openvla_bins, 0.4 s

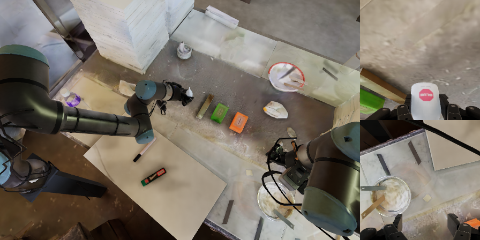R 319 164 622, 0 40 91, -64 -70 31, 72. L 45 -129 992, 61 -3 79, -50 -79 35, 46. Camera 907, 0 -41 -91

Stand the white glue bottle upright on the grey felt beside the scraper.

128 128 128 128 128 128 211 128 133 140 128 128 128 18
